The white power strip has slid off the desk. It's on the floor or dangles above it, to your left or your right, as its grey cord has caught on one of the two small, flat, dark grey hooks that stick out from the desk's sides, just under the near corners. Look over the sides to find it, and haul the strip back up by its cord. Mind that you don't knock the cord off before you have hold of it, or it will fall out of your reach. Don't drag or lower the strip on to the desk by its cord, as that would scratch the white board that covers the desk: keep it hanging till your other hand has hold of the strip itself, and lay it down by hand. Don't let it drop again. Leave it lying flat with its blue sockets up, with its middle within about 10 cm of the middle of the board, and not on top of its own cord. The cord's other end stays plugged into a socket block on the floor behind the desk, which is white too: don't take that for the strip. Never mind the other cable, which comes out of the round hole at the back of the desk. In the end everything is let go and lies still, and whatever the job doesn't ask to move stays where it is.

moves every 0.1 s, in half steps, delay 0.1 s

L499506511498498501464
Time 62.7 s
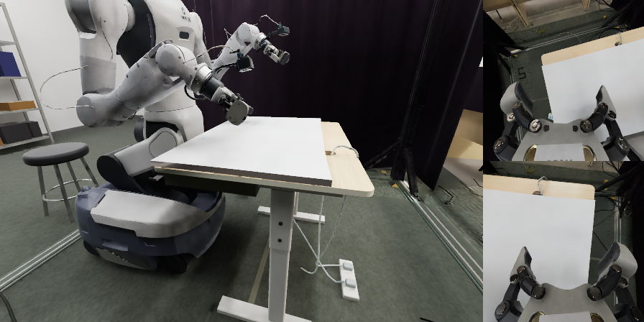C522 R507528396580558485483498401127e387524424 L556487536569559458447502416126e455494594

L495510520497494503464
L490522540491488506475e462494519
L489532557488484508493e448494521
L490530553493488506500
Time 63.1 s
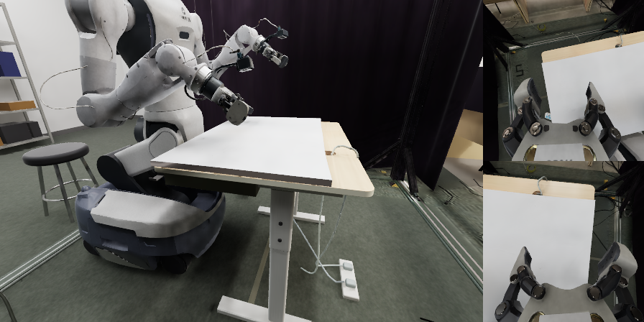C522 R507528396580558485483498401127e387524424 L555489541570559459451497413091e451494595

L489530551492488508500
L489532557490484509500
L489538567488482509500e451504503
L491524544491488506500e465494508
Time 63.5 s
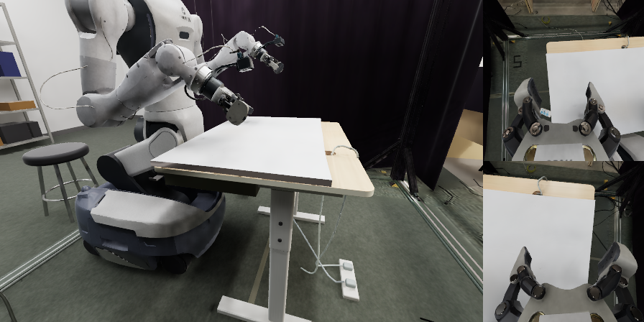C522 R507528396580558485483498401127e387524424 L552495552571560462460489409091e442495596

L490526548493488506500
L488530555489486507500
L487538568488482509500
L492524546493488506500
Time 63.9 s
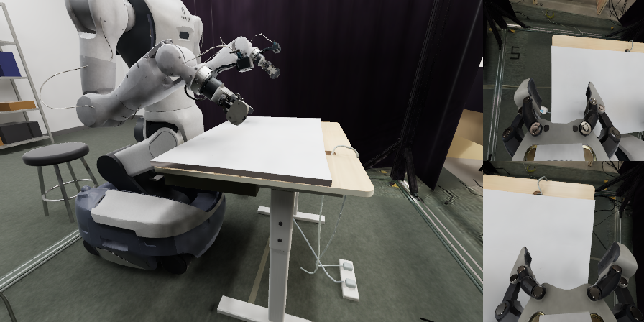C522 R507528396580558485483498401127e387524424 L550501562571561465470481407091e435496596

L491524544491488506500
L490530553489484507500
L487540566488482509500e470500498
L491526544491488506500e480494503
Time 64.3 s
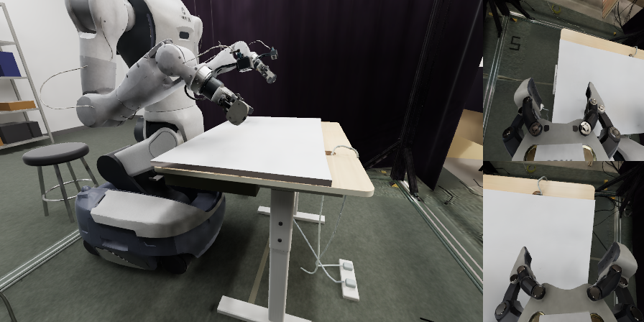C522 R507528396580558485483498401127e387524424 L549507572571562467480473406091e430497594

L488528547491486506500
L485532552489484507500
L482542563488482509500
L488526541491488506500
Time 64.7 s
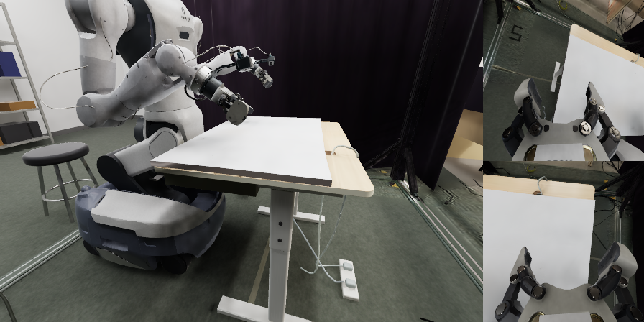C522 R507528396580558485483498401127e387524424 L546513582571564470492466406091e426497593

L486528539491486506500
L480536547488484508500
L475546559484480511500
L483528538491488506500
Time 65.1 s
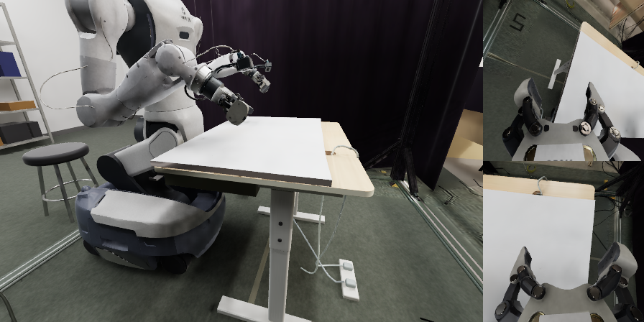C522 R507528396580558485483498401127e387524424 L543520591571565473503458409091e423498592

L482530534491488506500
L474540540486482508500
L470548548484480511500
L467548544484480511500
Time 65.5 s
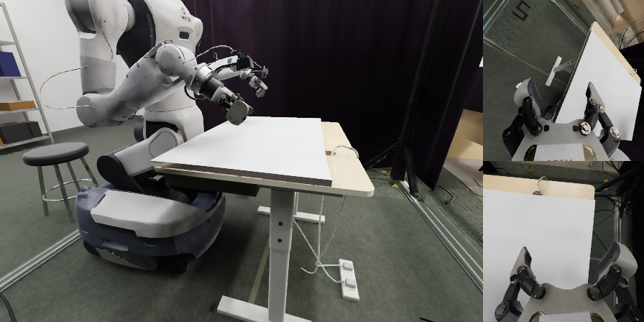C522 R507528396580558485483498401127e387524424 L538527599570567475515451414091e421499589

L464550543484478511500
L464548537486480510500
L461548533486482510500
L458550530484480511500
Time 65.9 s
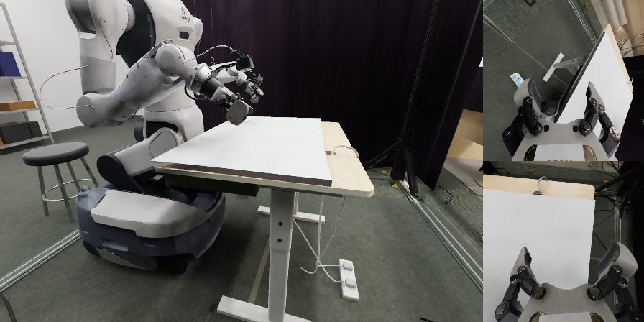C522 R507528396580558485483498401127e387524424 L532536606569569477530444422091e418500587

L460550528484480511500
L458548522484482509500
L454552521484480509500
L453552519484480511500
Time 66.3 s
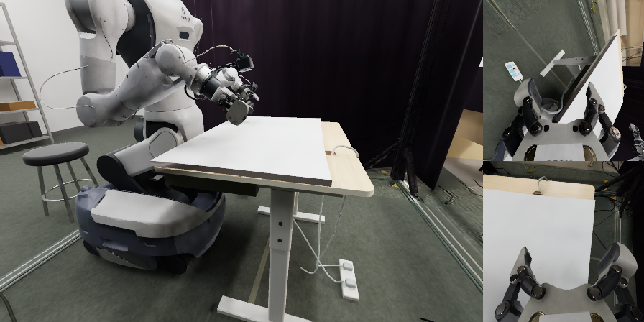C522 R507528396580558485483498401127e387524424 L524546611567571478543439434091e415501583

L454550515484480511500
L452550515484480511500
L452550513484482511500
L450552514484482511500
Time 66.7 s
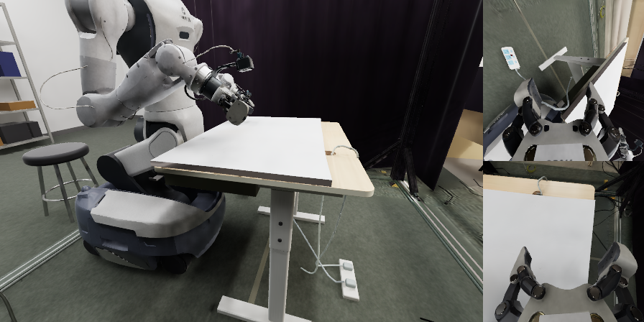C522 R507528396580558485483498401127e387524424 L515556614565573479556436448091e412503579

L452552513484480509500
L454548513486482508500
L471530508491488506500
L477524508493490504500
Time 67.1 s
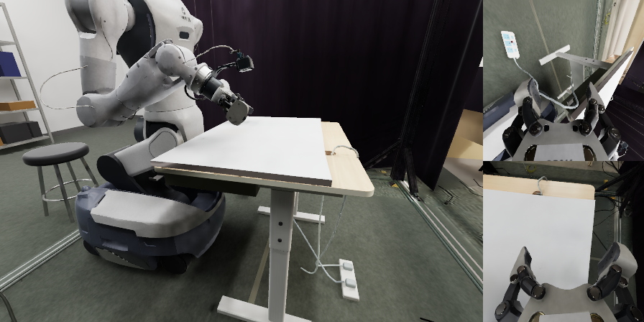C522 R507528396580558485483498401127e387524424 L506566616563575479565435462091e410503577

L477522508493492504500
L477524506493492504500
L483518505493492504500
L485516504495494504500
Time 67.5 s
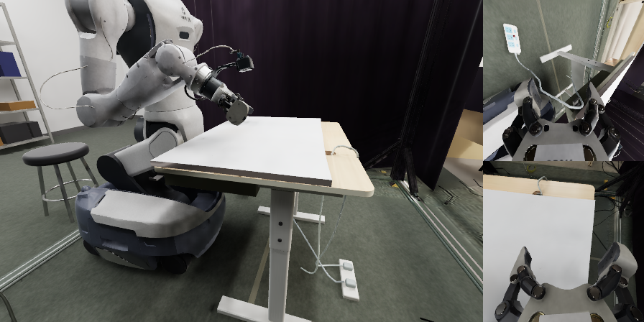C522 R507528396580558485483498401127e387524424 L502570618561576479569435469091e409503576

L488512503496496501500
L494508500
L494506502498496501500
L492506502496496501500
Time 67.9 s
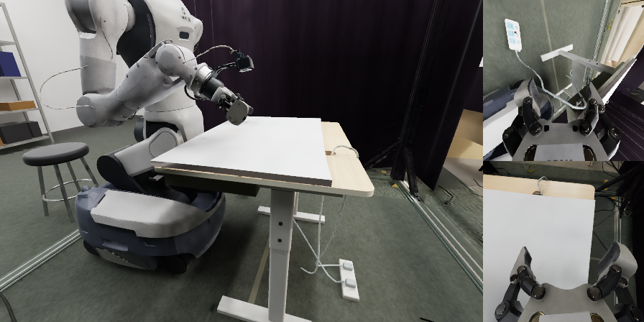C522 R507528396580558485483498401127e387524424 L499572618561576479571435472091e409503576

L490510503497496503500
L490510503497496503500
L496506501
hold
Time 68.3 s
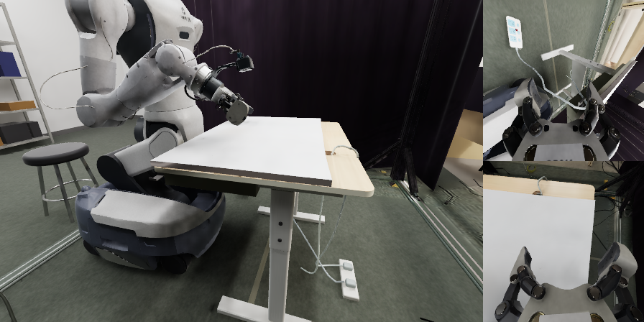C522 R507528396580558485483498401127e387524424 L498574618560577479573436475091e409504575

hold
hold
hold
L496504499496494501480
L494508500494490502480
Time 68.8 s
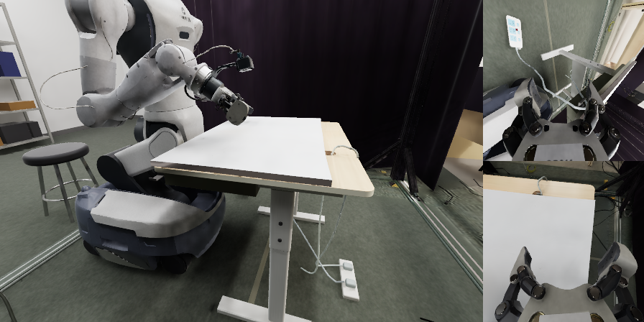C522 R507528396580558485483498401127e387524424 L498574618560577479573436476087e409504575

L487520497489482505487
L484526494483474507500
L479532491479470508500
L479532493480470510500
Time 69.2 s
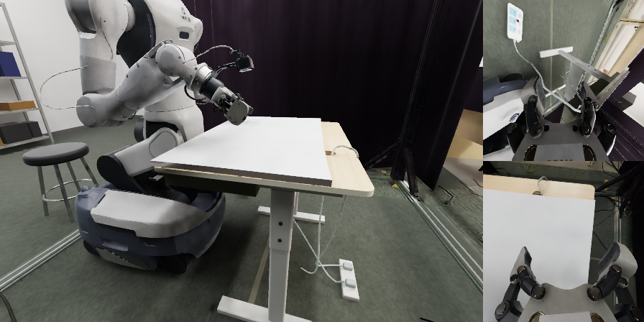C522 R507528396580558485483498401127e387524424 L495579618560577480578438493071e409505572

L479532493480470510500
L479532493479468508500
L477534492479468508500
L479532491479468508500
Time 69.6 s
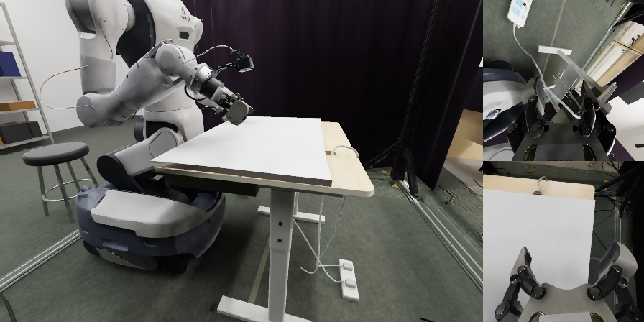C522 R507528396580558485483498401127e387524424 L490585616559579482580444520071e410507567

L481532493480468510500
L479532493480468510500
L481532491479470508500
L480532489479470508500e502504491
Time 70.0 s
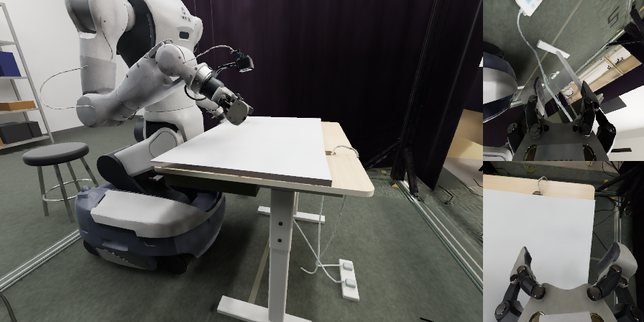C522 R507528396580558485483498401127e387524424 L486592615557580483576455546071e412509563

L480532489479468508500e502502491
L477536484480470510500
L478536481477470508500
L485532481479468508500
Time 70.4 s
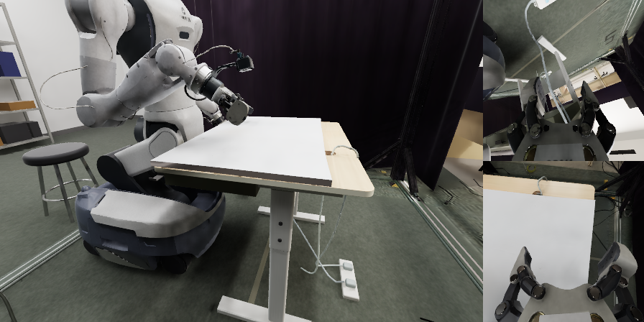C522 R507528396580558485483498401127e387524424 L482599612556581484566468568071e413510560

L485532481479468508500
L487532475479468506500e504504484
L488532472479468506500e500502484
L485532467481476507500
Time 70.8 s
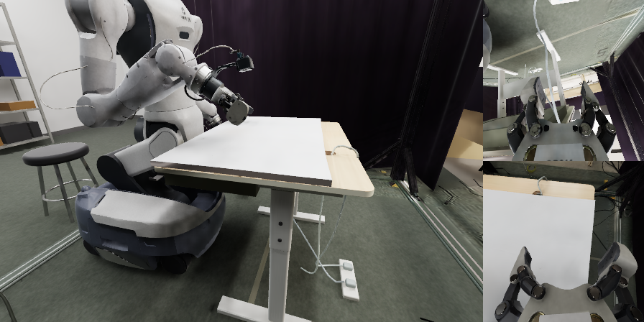C522 R507528396580558485483498401127e387524424 L479605608556581485548483586071e416512556

L491522474488482503500
L497514482490484503500
L498514484490486503500e494498493
L500512485492488502500e487496499
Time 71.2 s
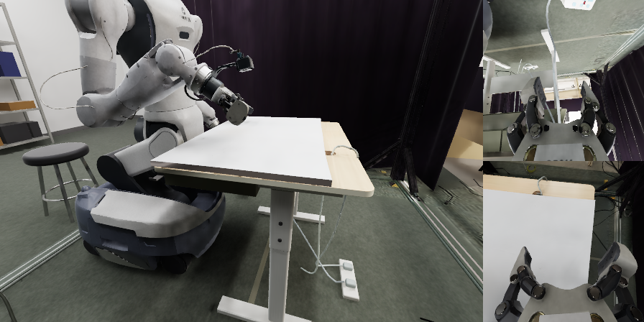C522 R507528396580558485483498401127e387524424 L477610603556582485536493593071e417513552

L489514484495492504500
L493510489496492501500
L495508491496494501500
L500506492496494501500e487496506
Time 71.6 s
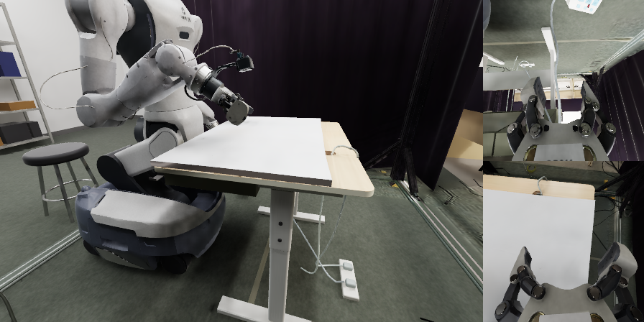C522 R507528396580558485483498401127e387524424 L476612601556582485530497595071e416512551

L498506492494492502500e483494507
L491510490497496505500
L495504497
hold
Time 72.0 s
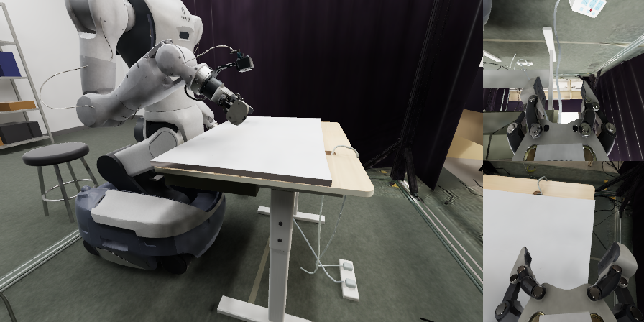C522 R507528396580558485483498401127e387524424 L476613599555582485525500597071e415512552

hold
hold
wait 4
L513504494499500496484
L523508487498502494484
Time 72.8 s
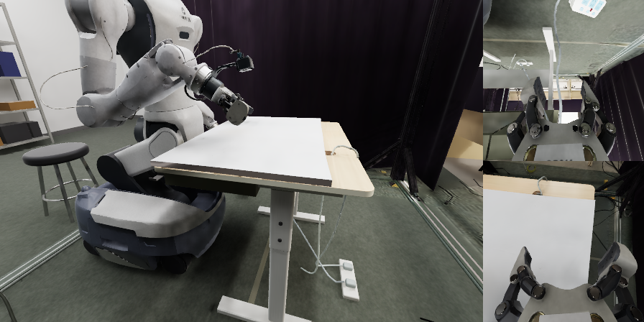C522 R507528396580558485483498401127e387524424 L476613599556582486525500597068e415512551

L539516477495502491490
L549518474495502489500e513502523
L533514478496502493500e504498522
L520514482499504498500
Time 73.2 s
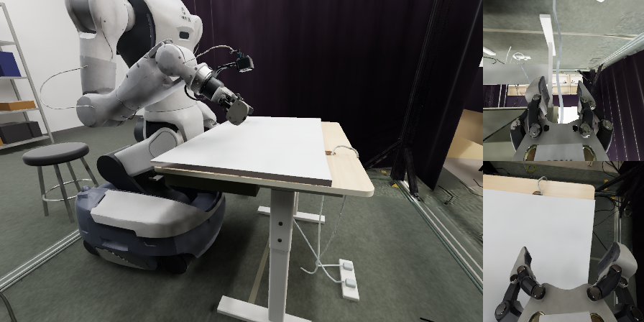C522 R507528396580558485483498401127e387524424 L484615595562577484525501597056e418513554

L519514485499500496500
L527510484498500494500
L522508488
L516506491499502496500
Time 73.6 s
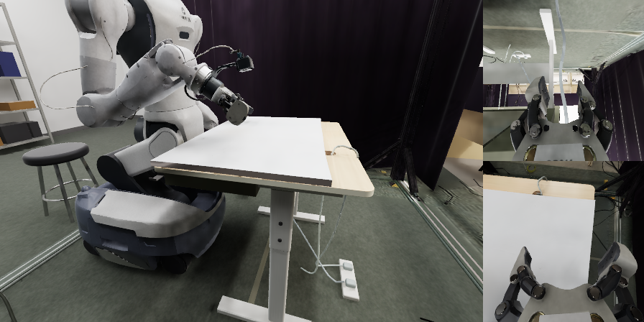C522 R507528396580558485483498401127e387524424 L488618592564575483525501597056e420513555

L515506494e504498515
L511506493499502498500
L506506492
L507506494499500498500
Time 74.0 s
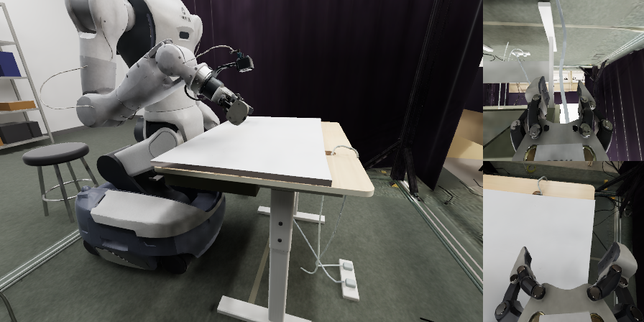C522 R507528396580558485483498401127e387524424 L491618590565574482526501597056e421513557

L511506495
L509504495
L504502499499502498460
L501500502499502498460
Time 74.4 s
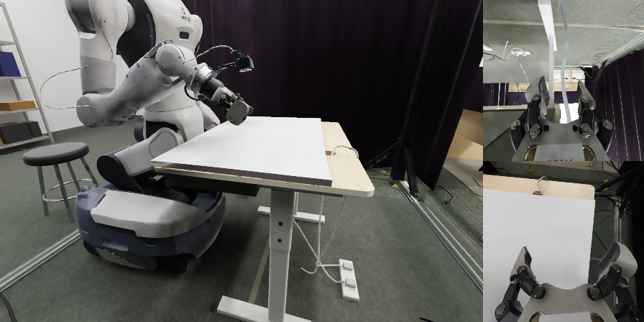C522 R507528396580558485483498401127e387524424 L493619589566573482525501597050e422513557

L498502501500500500460
L498502501501500502476
L498502501501500502490
L500500500500500500495
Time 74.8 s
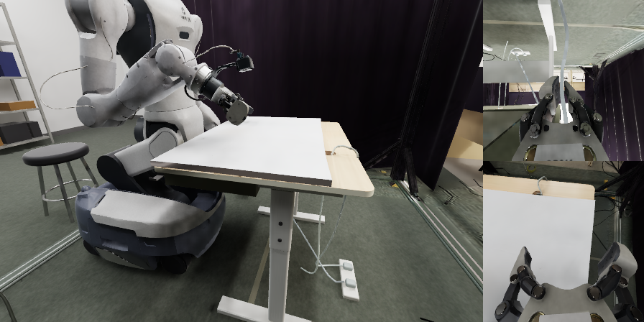C522 R507528396580558485483498401127e387524424 L493619590566573482526501597006e423513558

L500500500500500500495
L500500500500500500495
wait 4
R501500504498498499460 L501494504
R504498507497498497460 L504490507
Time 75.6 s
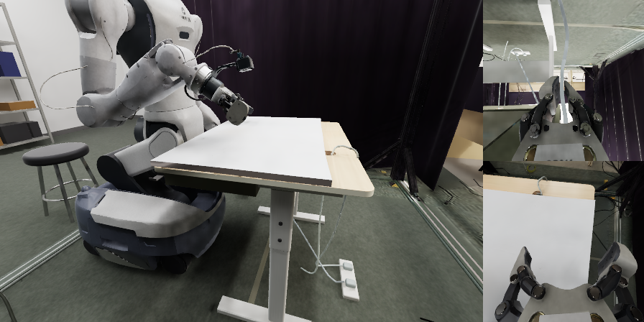C522 R507527396580558485483498401121e387524424 L493619590566573482526501597006e423513558

R507498517493494496460 L507478519502502501495
R511496524490490492460 L510468528502504501495
R513498532487486491471 L517456539502504501495
R512498536487486491485 L518452543502504501495
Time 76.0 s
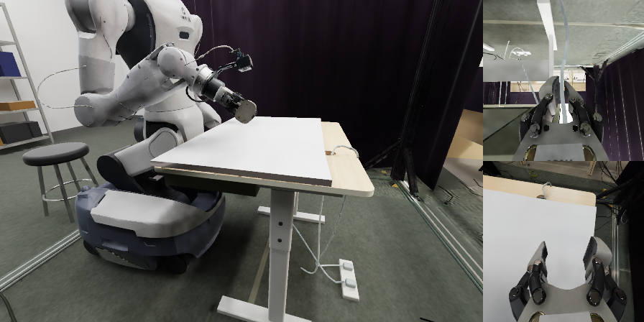C522 R509526399584553486488492401064e385523424 L494615593564574480528501596006e422513558

R512498538485486492500 L521448548502504501495
R514498538485486490500 L520450549502504501495e489492530
R515498539485486490500 L521448548504504501495e489490534
R512502538485486492500 L515452541503508503495
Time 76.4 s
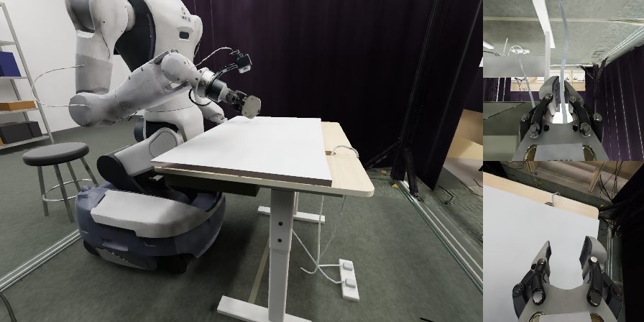C522 R512524406589544488496482402056e382523423 L498605601563575480530501596006e420512562

R513500540487484491500 L517450539502508501495
R515500539485484490500 L520448544502506501495
R515500539484484488500 L515448539503506503495
R514500544485484490500 L507450533504510505495
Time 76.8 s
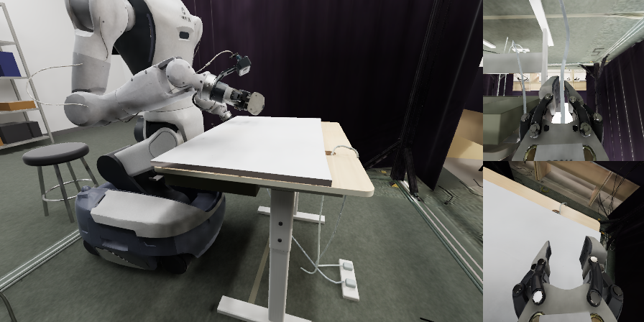C522 R515523413593535493504471404056e380522421 L501595609561576478533501594006e418509570

R513500546482484488500 L504446528504510505495
R516498550480482487500 L501442527504510505495
R515500554480480487500 L498436521505512505495
R516496558477478484500 L494432516505514505495
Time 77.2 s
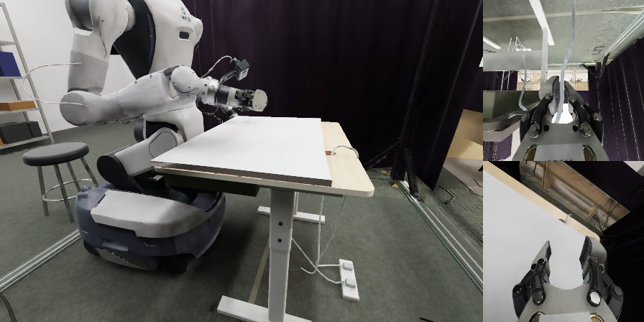C522 R518522422597526501512458410056e380521418 L502584615558578476538501593006e413502581

R516496560477478484500 L489430507503514503495e463442556
R516498560477478484500 L485430500503514503495e462438550
R514496558477478484500 L481432497503514503495
R513498555477480484500 L482432495503514503495
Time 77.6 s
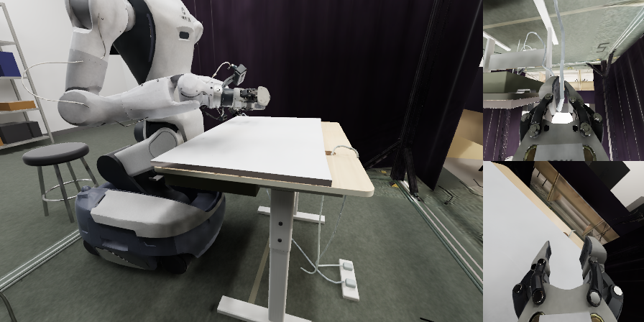C522 R521521434598514513519441421056e382521414 L500570616553580472545501589006e406492591

R509500535487488491500 L491456498502508501495e478450533
R506502529490490492500 L492462500504506501495e482446534
R507496531487488489500 L486464495502508501495
R507500531487488491500 L489462497502508501495
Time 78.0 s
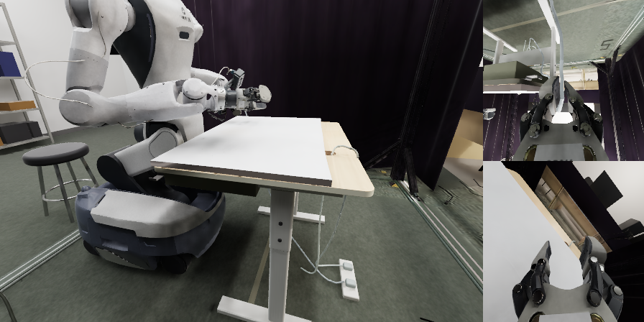C522 R523520442597508521521431430056e384520411 L497561615551581470550501586006e401482596

R506498521492492494500 L498470499e493450529
R505498517493494496500 L499474498500504500495e497442536
R504498515493494496500 L491482496501506502495
R504498515495496495500 L493484496501504502495
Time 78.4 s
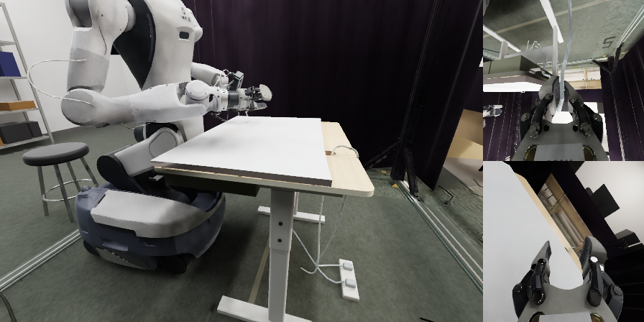C522 R524520447596505526521426436056e387520410 L496555615549581469553500585006e400473601

R503500512495496495500 L499482496e504456524
R503500512497496497500 L499484498500504500495e507448527
R504500507498498499500 L493492498501506502495
R502498508497496497500 L495492497
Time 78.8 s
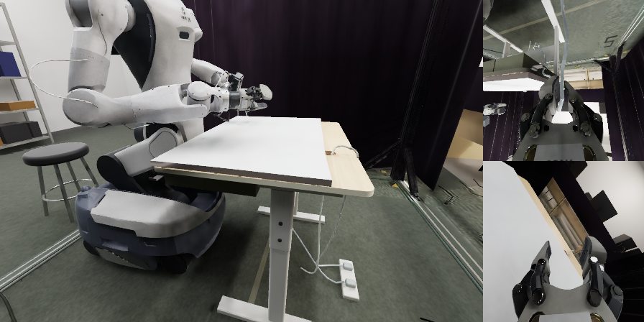C522 R525520449596503529521424439056e388520409 L495553615549581468555500584006e400466604

R503498510495496497500 L499486496
R502500508 L501488498e503474512
R501500504 L502494499e505478511
hold
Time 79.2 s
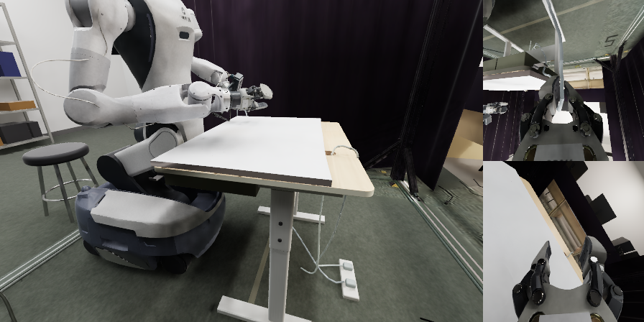C522 R525520450595503530521422441056e389520409 L495551615548581468555500584006e400464605

hold
L501496498
L501496498
hold
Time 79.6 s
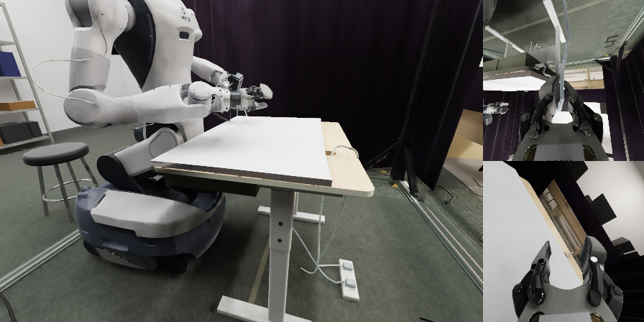C522 R525519450595503530521422441056e389520409 L494551614548582468555501583006e400462606

hold
hold
hold
hold
